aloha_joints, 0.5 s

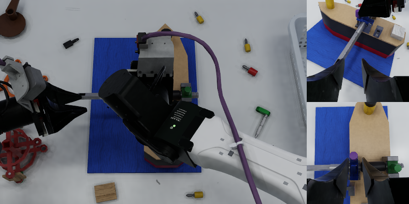R joints 57 101 76 -21 44 37, 328 8 147, 85 3 -53, 3 -100 -1, 24. L joints -1 73 24 32 63 8, 286 152 142, 42 -90 -13, -89 -44 13, 29. Camera 4 4 860, 37 0 -93, 2 -100 1
[-0.016, 1.282, 0.414, 0.564, 1.093, 0.147, 0.34, 0.990, 1.764, 1.319, -0.374, 0.761, 0.645, 0.29]

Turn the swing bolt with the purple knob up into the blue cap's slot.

[-0.016, 1.282, 0.414, 0.564, 1.093, 0.147, 0.35, 0.960, 1.786, 1.321, -0.334, 0.711, 0.620, 0.28]
